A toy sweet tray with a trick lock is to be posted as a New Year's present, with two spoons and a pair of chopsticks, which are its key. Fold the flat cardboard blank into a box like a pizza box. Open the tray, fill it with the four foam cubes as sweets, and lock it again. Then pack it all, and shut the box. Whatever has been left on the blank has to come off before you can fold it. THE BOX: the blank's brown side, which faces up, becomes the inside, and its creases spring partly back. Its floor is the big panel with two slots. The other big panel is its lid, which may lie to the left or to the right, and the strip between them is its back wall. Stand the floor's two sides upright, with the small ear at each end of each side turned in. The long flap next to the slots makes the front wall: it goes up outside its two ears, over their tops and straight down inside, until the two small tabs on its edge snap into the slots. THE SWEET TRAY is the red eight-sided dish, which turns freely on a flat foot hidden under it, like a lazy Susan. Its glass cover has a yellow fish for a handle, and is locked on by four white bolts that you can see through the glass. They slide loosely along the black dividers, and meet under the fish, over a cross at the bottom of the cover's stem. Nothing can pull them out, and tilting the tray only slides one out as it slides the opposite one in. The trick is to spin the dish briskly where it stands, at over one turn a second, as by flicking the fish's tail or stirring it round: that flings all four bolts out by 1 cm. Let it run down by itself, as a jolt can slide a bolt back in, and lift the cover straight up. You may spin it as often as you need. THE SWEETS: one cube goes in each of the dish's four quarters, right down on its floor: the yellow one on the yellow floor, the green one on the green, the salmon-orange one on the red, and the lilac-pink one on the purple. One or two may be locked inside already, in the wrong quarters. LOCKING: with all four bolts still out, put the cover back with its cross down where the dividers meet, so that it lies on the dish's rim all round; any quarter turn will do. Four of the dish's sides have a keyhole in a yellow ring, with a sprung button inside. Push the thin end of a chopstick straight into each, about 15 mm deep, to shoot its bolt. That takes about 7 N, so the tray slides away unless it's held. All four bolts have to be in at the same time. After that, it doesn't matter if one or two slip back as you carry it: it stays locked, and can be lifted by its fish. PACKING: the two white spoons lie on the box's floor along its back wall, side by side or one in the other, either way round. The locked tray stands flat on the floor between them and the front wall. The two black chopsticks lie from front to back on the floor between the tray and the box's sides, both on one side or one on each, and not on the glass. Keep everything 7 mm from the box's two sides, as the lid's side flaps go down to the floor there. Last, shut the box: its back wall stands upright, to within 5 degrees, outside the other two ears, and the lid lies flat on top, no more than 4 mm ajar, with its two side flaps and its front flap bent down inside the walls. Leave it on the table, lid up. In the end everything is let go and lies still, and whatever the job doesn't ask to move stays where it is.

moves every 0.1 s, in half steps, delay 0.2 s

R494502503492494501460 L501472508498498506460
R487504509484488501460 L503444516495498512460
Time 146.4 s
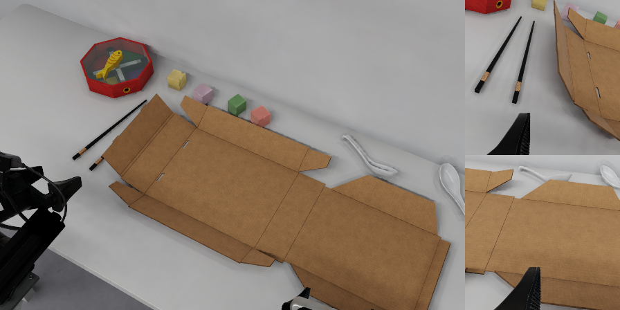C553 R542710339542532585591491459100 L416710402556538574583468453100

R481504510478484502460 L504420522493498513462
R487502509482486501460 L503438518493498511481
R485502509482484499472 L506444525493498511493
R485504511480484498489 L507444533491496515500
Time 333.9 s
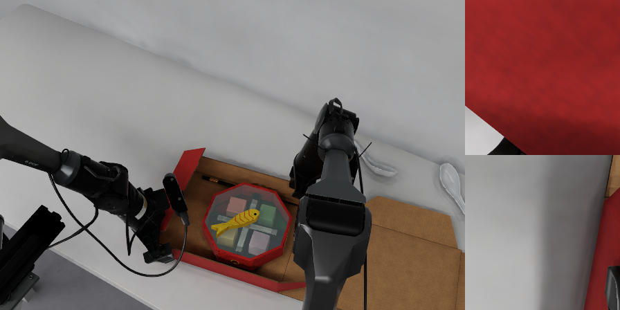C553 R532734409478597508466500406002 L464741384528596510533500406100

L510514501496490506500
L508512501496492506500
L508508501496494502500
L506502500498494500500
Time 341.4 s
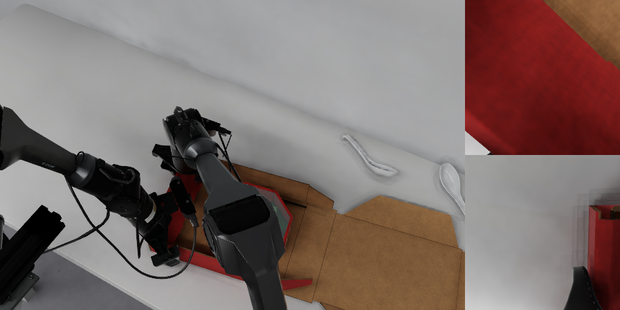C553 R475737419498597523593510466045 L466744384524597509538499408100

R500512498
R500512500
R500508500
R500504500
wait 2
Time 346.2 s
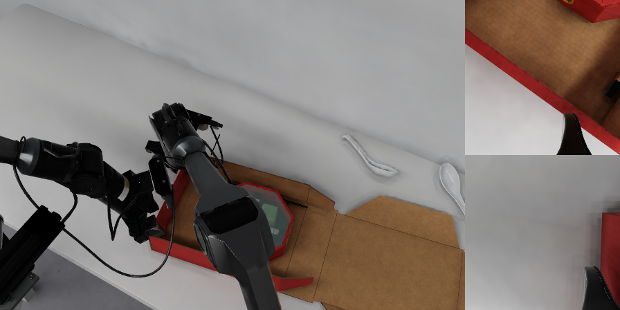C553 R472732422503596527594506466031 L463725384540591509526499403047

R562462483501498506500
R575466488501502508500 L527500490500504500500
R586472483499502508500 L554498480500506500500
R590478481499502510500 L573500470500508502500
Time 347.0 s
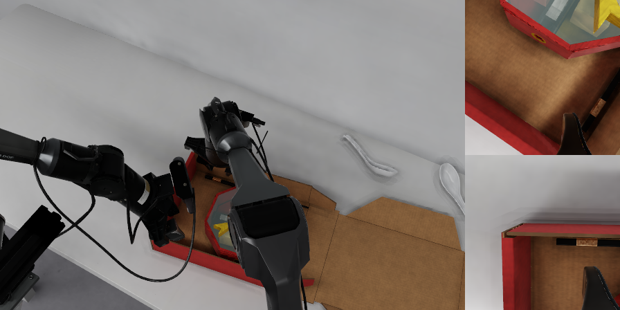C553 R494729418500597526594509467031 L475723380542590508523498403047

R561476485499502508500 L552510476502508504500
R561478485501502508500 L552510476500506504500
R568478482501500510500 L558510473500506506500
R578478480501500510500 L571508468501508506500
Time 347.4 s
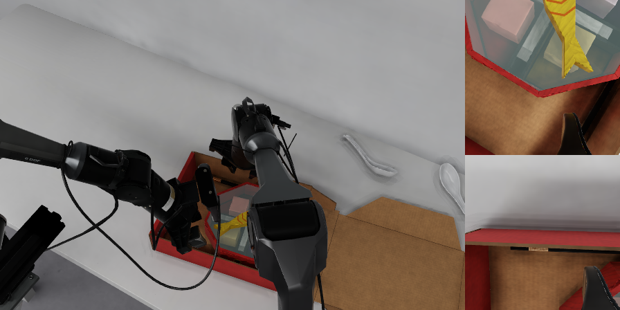C553 R505729415497597525594512467031 L485723376542591506518498402047

R561476485501502508500 L550510474501506506500
R561476485501502508500 L550510474500506504500
R566478483499500508500 L558510473502508504500
R574478480499498510500 L571508468502510504500
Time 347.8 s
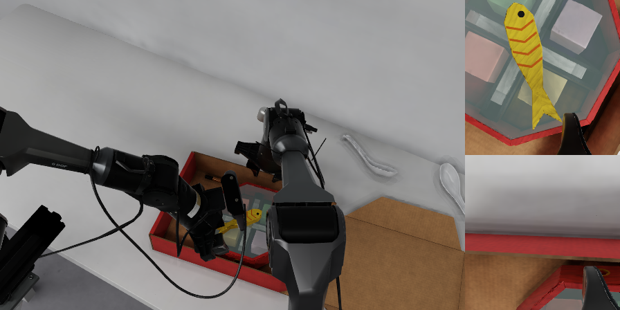C553 R517729413494597524593514467031 L496722372541591504515498401047

R560478479499500508500 L550510472501508506500
R558478475497500510500 L550510472501508506500
R562478473497500510500 L557510469500508506500
R573478472497498510500 L569510464500510506500
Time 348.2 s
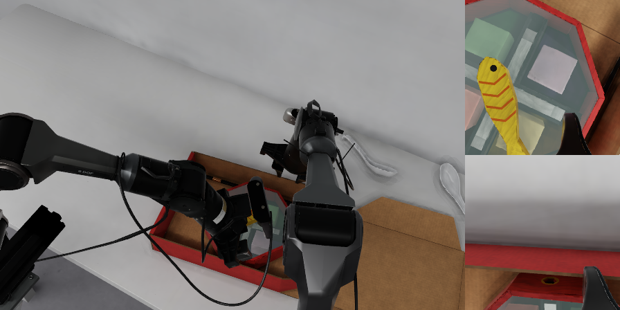C553 R528728413491597525593517467031 L506721369541591504512499401047

R556478479497500508500 L549512470500508506500
R558478481497500510500 L549512470500508506500
R562480479497500510500 L557510467500510504500
R570482476497498512500 L569508462500510504500
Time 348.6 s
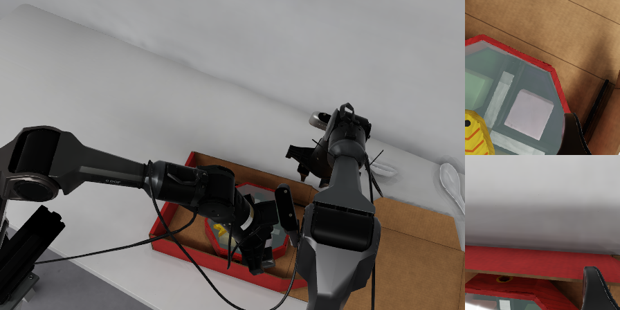C553 R540728410489597523593519467031 L516721365540591502508498400047

R554482478497500510500 L549512468502508504500
R538510479491498511500 L544534474501508506500
R526536478487496513500 L548552478501508506500
R516542479485496515500 L544556482500508506500
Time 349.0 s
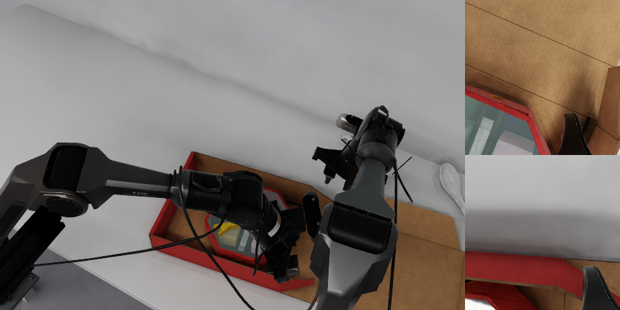C553 R552728408486596523592521467031 L527721361541591500504498400047

R491530465487498513500 L524560500500506506500
R470514453491498509500 L509560517
R444500451495500508500 L499542542
R425488458 L493528564
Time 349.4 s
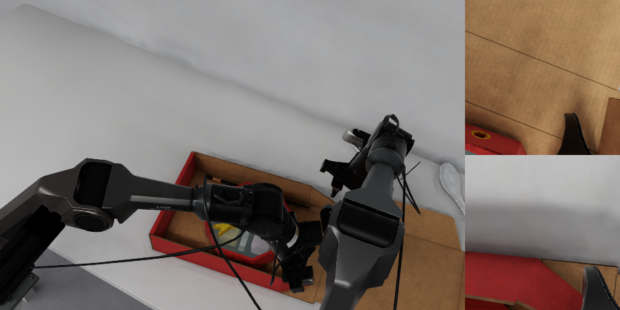C553 R553738402481597512591522466031 L533729360538592498500498400047

R442480479504500504500 L487518557
R462478493504502504500 L484508545
R482478499504504504500 L488496523
R488478499504504504500 L493488511
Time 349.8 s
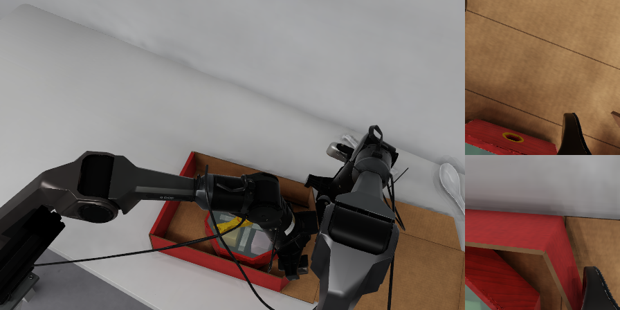C553 R546739397480597511592523468031 L532732368537593498500498400047

R488478499504504504500 L500472500
R488480499504504504500 L504458494
R490484499 L487448507500490504500
R492490497 L468448519499480510500
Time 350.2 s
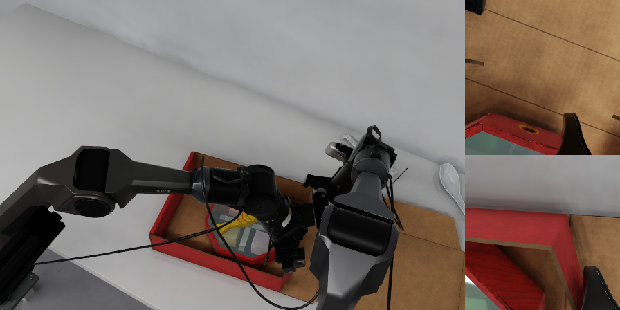C553 R545738397480597512592523468031 L531730370538593498500498400047

R496496498 L447468538497472516500
L435484553497466518500
L444498552499470516500
L441506553499470518500
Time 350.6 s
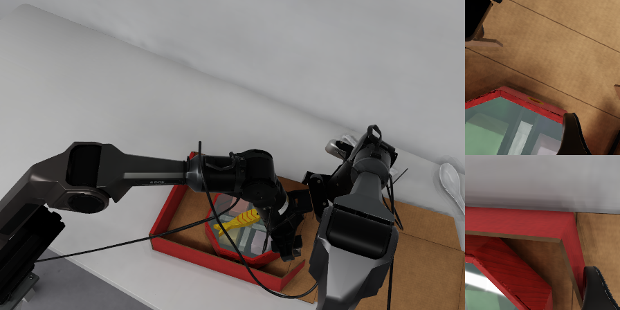C553 R544736397479597514591525467031 L526722373533594499509496400047

L442508549499472518500
L442506545499474516500
L459504533499482510500
L466502527499484510500
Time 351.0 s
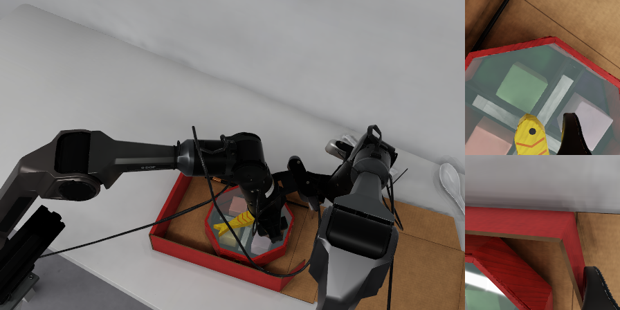C553 R544736397479597514591525467031 L516722382523597502527496404047

L468502523499486510500
L468504523499486510500
L472504522501488508500
L474504518501490506500
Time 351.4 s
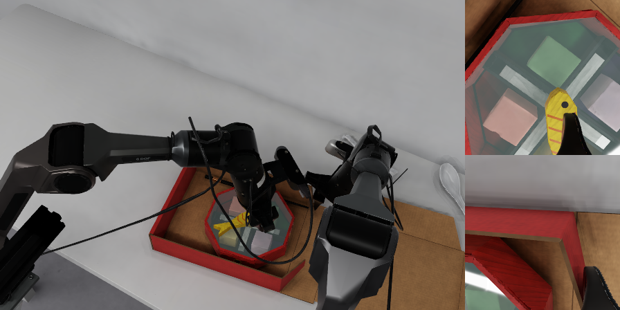C553 R544736397479597514591525467031 L512722385520598503533496406047

L477502516501490506500
L479502516501490506500
L479502516501490506500
L479502516501492506500
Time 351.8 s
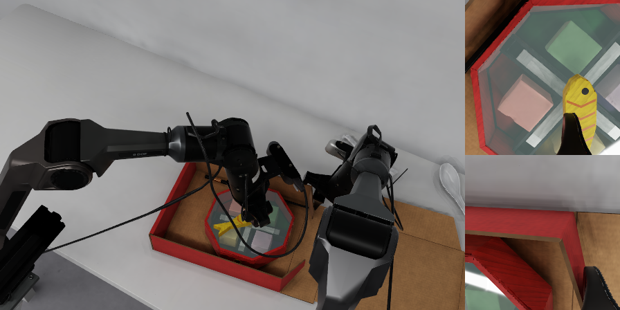C553 R544736397479597514591525467031 L509722388517599503539496408047

L483504513501494506500
L487502509502496504500
L492502505
L494502503
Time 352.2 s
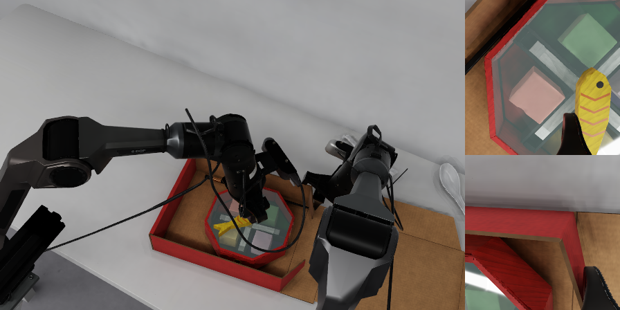C553 R544736397479597514591525467031 L507722389515599503541496409047

L494502503
L494502503
L494502503
L496502502
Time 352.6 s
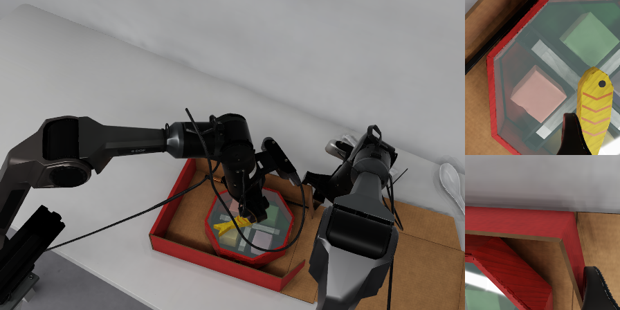C553 R544736397479597514591525467031 L507723389515599503542497409047

hold
hold
hold
hold
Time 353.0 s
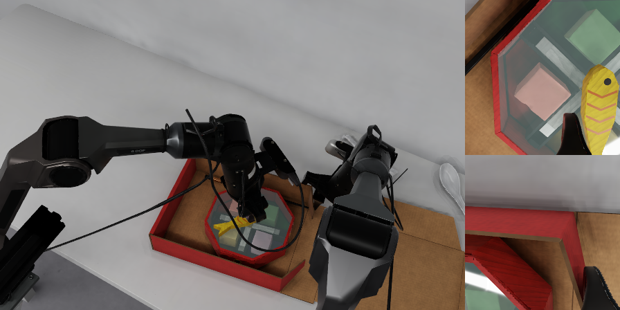C553 R544736397479597514591525467031 L506723390514599504542498409047

R508470503 L502518500500496502500
R516442505502498498500 L506538500500492506500
R519432508 L508544501498492506500
R532446525507486489500 L508554499498494506500
R541468540510476479500 L510556499
R548488550510466473500 L510540499
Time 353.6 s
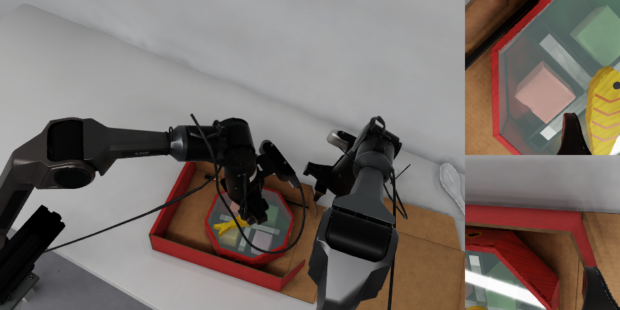C553 R545727400479596516592525469031 L506727390511599504546499411047

R550504554508462471500 L508530499
R544510556506460470500 L506520499
R543510558506460470500 L506516499
R543508558509458469500 L506516499
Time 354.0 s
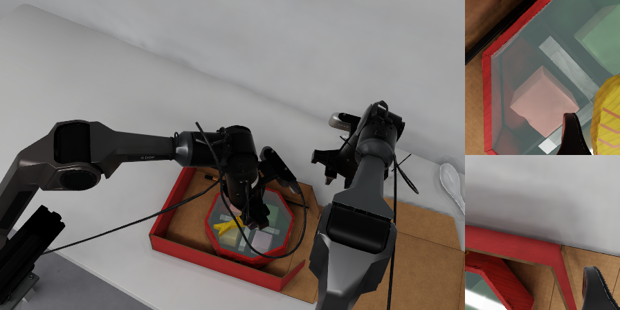C553 R552726409489597520598513487031 L507730390511599504547499412047

R543506558509458469500 L504516498
R543506558511460469500 L504512498
R543506558511460469500 L504506500
R543506558511460469500
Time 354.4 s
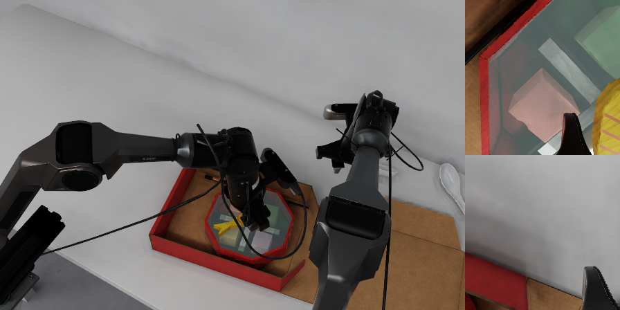C553 R557727418499597524600499510031 L507732390510599504547499412047

R545504564513460469500
R532502547510472477500
R531502543510476479500
R531500541510476479500
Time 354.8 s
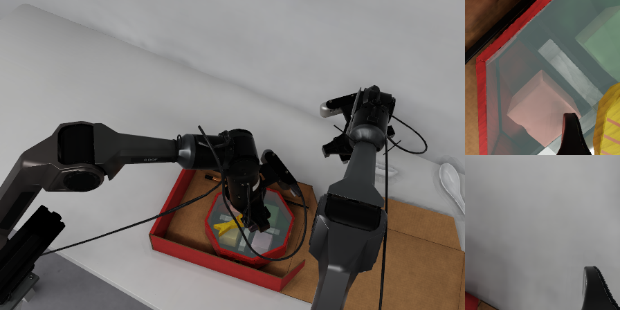C553 R562729426506596529595485529031 L507733390510599504547499412047

R531500543510476479500
R525500532507482483500
R522498528507486485500
R522498526507486487500
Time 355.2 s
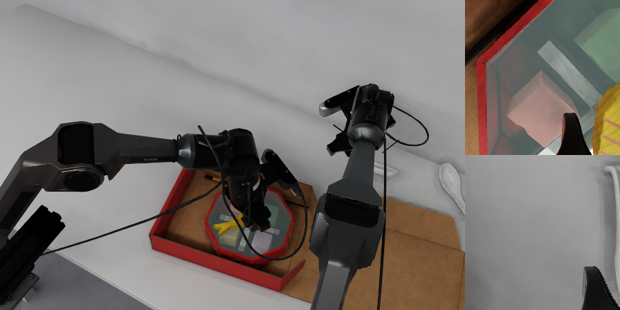C553 R565729431510594533589477539031 L507733390510599504547499412047

R522498526507486487500
R522498526507486487500
R522498524507488487500
R522498524507488487500
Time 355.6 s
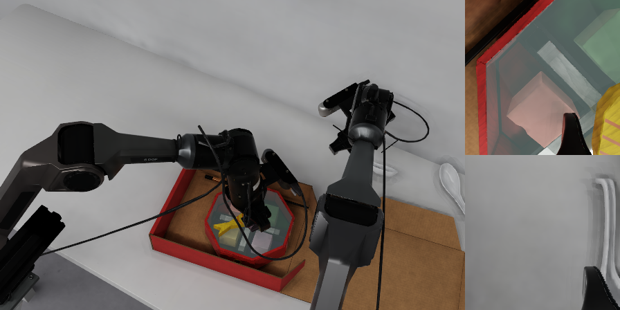C553 R566730434511593536585472544031 L507732390510599504547499412047

R522498522507490487500
R519498518505494488500
R517496511505496492500
R515496509504498494500
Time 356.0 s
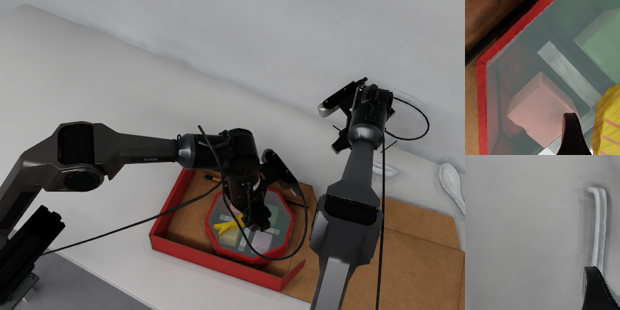C553 R567730436513592538582469547031 L507732390510599504547499412047

R513496509504498494500
R513496507504498494500
R513496507502498494500
R512498505
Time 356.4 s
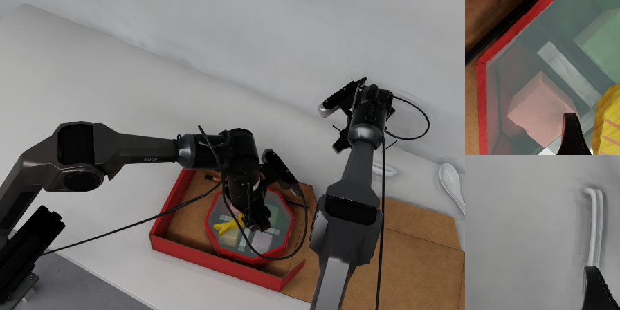C553 R568730436514591539582467548031 L507732390510599504547499412047

R510500501
R506500499
R504500498
hold
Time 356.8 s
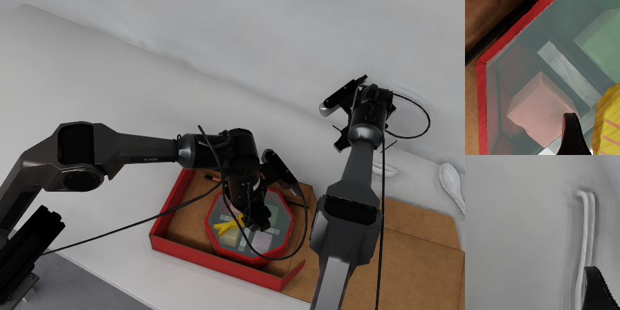C553 R569729437515590540580465548031 L507732390510599504547499412047

hold
hold
R502530504 L500500500500500500464
R505560510 L500500500500500500464
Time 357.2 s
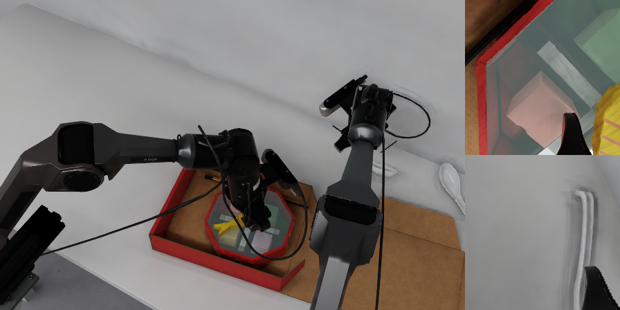C553 R569729438515590540580465548031 L507732390510599504547499412047

R505566514 L500500500500500500479
R505572514 L498500500500500500487
R505570514 L498500500500500500487
R505542510 L498500500500500500487
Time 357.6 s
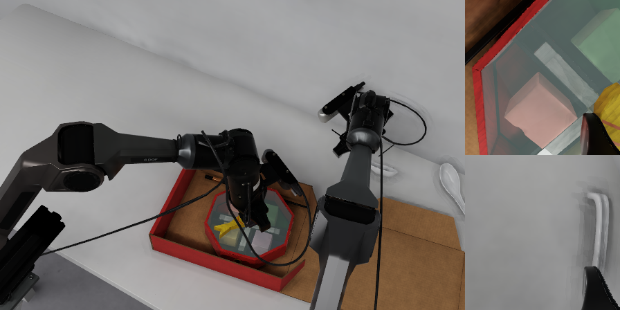C553 R569737439515591539580465549031 L507732390511599504547498412024

R505518508
R503498506 L498486500
R504500504 L498470500502500498490
R504500504 L492462501
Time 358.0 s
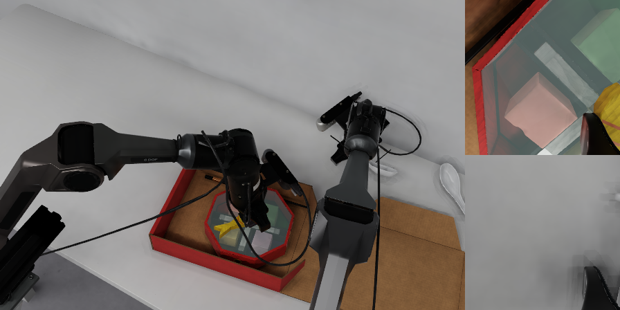C553 R569744440515591539580466549031 L507732390511599504547498412024

R504500504 L488454505500502496490
R504500502 L469458513500504496490
L456462518500504496490
L460464521502504494490
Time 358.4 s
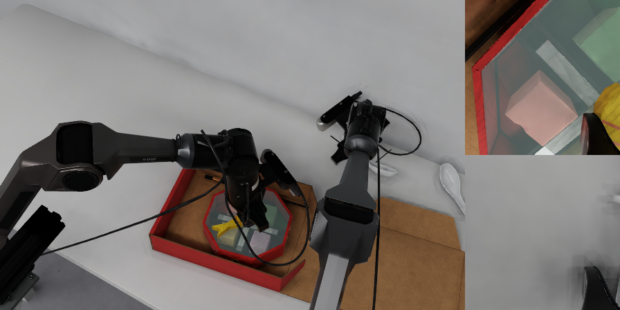C553 R569744440515591539580465549031 L505732390509600504546499411024

L472466520503502492490
L481468514503502490490
L483468513501502490490
L487468513501504490490
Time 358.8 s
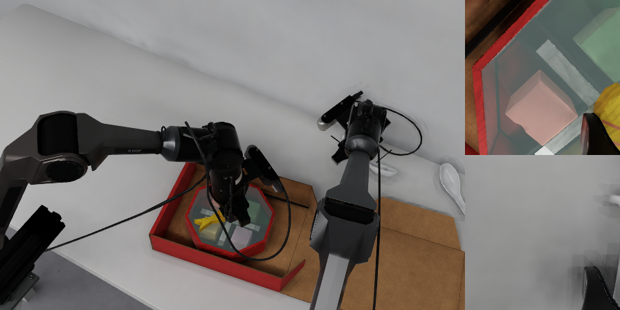C553 R570744440515590540580465549031 L497732393506600503545500411024

L491468511501502492490
L493470509503502492490
L493470509503502492490
L491470509501502492490
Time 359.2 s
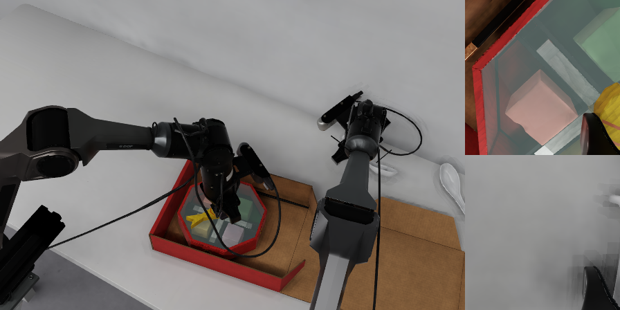C553 R570744440515590540580465549031 L493732394506600503544500410024

L495470510501502492490
L500470506501500492490
L506470504503500492490
L508470503503500492490
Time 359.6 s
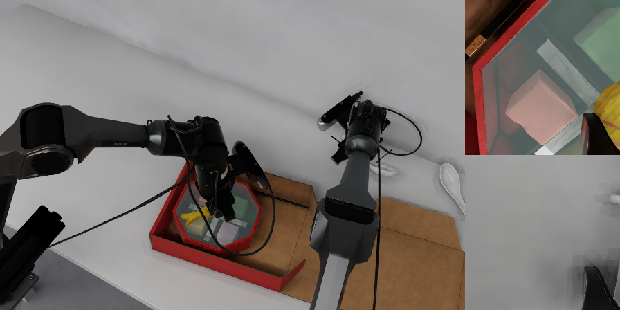C553 R570744440515590540580465549031 L491732395506600503543500410024

L508470503501500492490
L508470501501500492490
L508472503503500492490
L506478500500500494490
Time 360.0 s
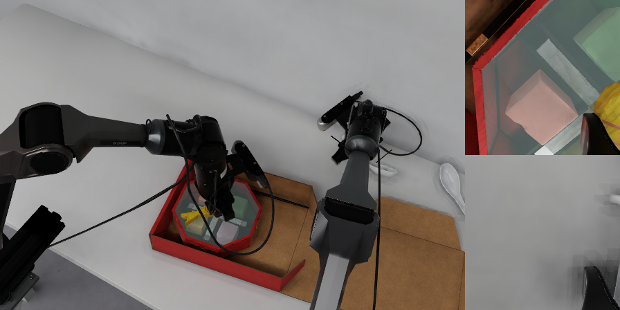C553 R570744440515590540580465549032 L491731395507600503543500410024

L504486500
L504494500
L502496500
L502498502
